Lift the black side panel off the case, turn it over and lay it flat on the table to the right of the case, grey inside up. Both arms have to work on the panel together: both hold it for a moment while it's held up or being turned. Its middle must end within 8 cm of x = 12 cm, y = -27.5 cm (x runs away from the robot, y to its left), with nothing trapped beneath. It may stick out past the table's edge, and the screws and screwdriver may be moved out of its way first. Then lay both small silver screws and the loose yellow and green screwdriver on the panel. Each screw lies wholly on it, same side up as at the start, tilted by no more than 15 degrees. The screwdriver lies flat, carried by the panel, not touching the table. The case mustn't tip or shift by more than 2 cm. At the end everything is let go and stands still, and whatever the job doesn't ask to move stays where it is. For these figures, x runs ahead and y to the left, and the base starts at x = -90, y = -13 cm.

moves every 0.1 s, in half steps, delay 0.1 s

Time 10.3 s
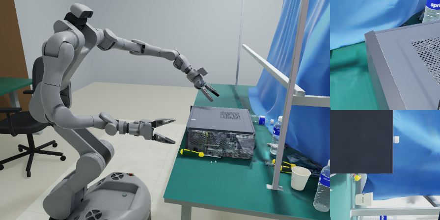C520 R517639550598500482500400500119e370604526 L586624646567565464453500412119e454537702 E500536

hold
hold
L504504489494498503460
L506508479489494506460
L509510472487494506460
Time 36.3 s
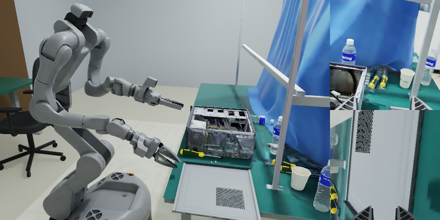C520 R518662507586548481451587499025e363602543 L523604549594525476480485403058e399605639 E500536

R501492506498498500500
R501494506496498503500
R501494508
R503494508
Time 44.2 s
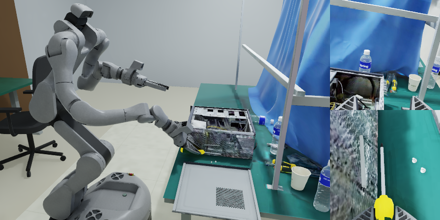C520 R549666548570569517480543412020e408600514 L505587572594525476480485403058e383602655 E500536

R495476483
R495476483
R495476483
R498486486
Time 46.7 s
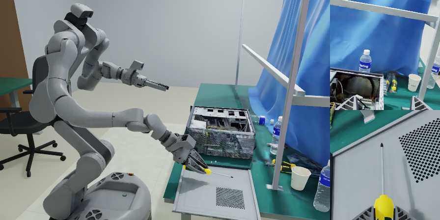C520 R548664494572570504464542417020e405594497 L505587572594525476479485403058e383602655 E500536

R504528499
R504520499
R504514499
R506506499
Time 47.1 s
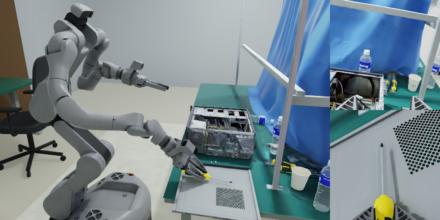C520 R548669494572570504464542417020e405594498 L505587572594525476479485403058e383602655 E500536

R506502499
R504500499500500500514
R504498499500500500513
R502498500498500500510
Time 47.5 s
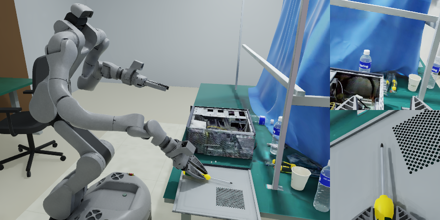C520 R548669494572569504464543417030e405594498 L505587572594525476479485403058e383602655 E500536

hold
hold
hold
hold
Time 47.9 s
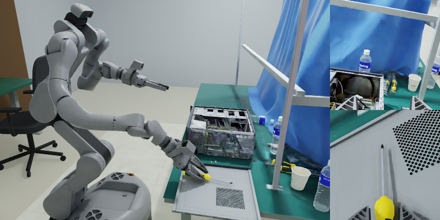C520 R548669494572570504464542417031e406594498 L505587572594525476479485403058e383602655 E500536

R498490498
R495478495
R494472491
R492474487
R490476490
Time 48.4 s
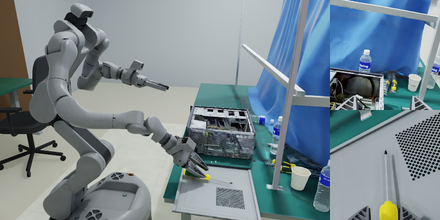C520 R548664493572569504464542417031e405593496 L505587572594525476479485403058e383602655 E500536

R488474492
R489474494
R489474496
R493484495
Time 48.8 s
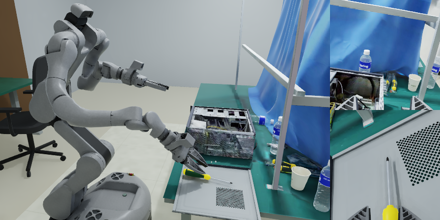C520 R547658493572569504464542417031e404593495 L505587572594525476479485403058e383602655 E500536

R495496497
R495500497
R497500496
R497500496
R497500496
hold
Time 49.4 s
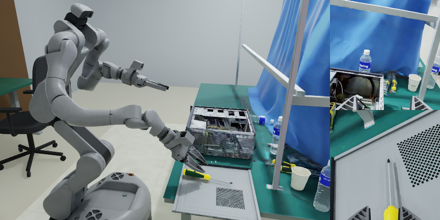C520 R547658492572569504464542417031e403592494 L505587572594525476479485403058e383602655 E500536

hold
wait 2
R501502508e500500500
R509504527498496500500e509500503
R520506555496492501500e521498506
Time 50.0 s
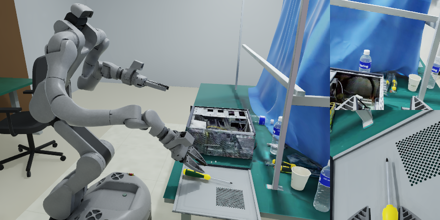C520 R546659493571570504464541416031e404592494 L505587572594525476479485403058e383602655 E500536

R533500575494490501500e536496508
R540498591492488501500e548492510
R541494598488486502500e554488509
R539492599486484502500e558484508
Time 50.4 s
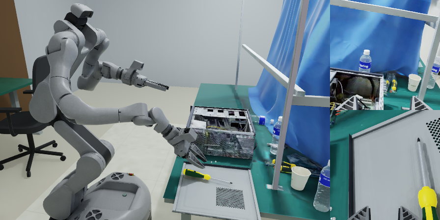C520 R550663512567574506471534411031e411591496 L505587571594525476479485403058e383602655 E500536

R538490593482484501500e560478508
R534490581480484501500e560476506
R530488566478486500500e558472504
R526486546475488498500e553470501
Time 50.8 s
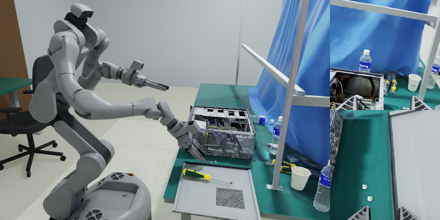C520 R552666530564577504481520404031e421587497 L505587571594525476479485403058e383602655 E500536

R522486533475488498500e547470500
R521484517477490498500e542470499
R517486507481492497500e534474498
R516486499485496496500e526480498
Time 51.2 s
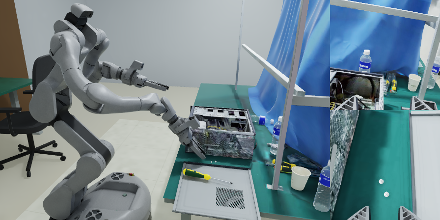C520 R553666534563578496489504401031e428583497 L505587571594525476479485403058e383602655 E500536

R512488498489498498500e518486499
R510488500e510492500
R509492503
R504498501
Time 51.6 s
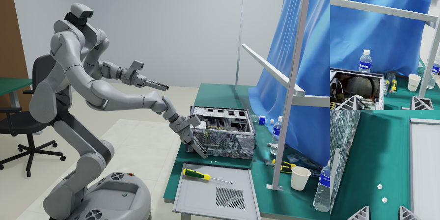C520 R554665534563577493490500401031e430581497 L505587571594525476479485403058e383602655 E500536

R504498501
R504498501
R503498504
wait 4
R510508498500500500487
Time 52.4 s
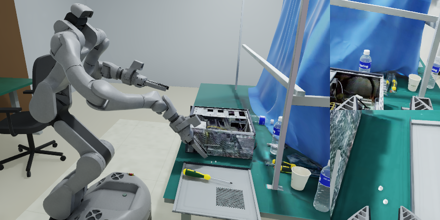C520 R555665534564577493490500401031e431581497 L505587571594525476479485403058e383602655 E500536

R520514499500500500487
R526516500500500498493
R526514500
R524516500
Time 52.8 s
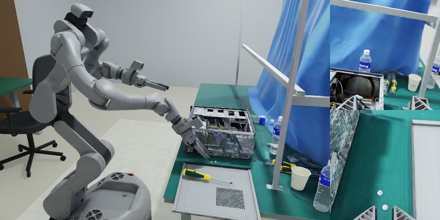C520 R558668534564577493489499401017e433581500 L505587571594525476479485403058e383602655 E500536

R524516500
R524514500
R522514500
R516508501
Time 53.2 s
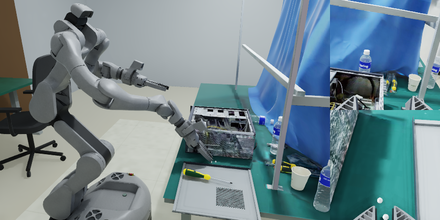C520 R563671533564577493489500401017e436581504 L505587571594525476479485403058e383602655 E500536

R513506502
R512506500
R510506498
R508506499
